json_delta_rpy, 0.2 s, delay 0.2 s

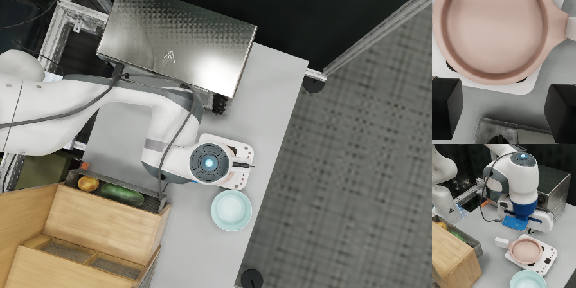R 560 9 165, 0 0 -100, -98 -19 0, 36. Camera 565 26 941, -1 4 -100, 95 31 0

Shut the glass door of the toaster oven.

{"arm": {"position": {"x": -0.8, "y": 0.4, "z": 1.1}, "rotation": {"roll": 0.0, "pitch": -0.2, "yaw": -0.2}, "grip": 0.45}}
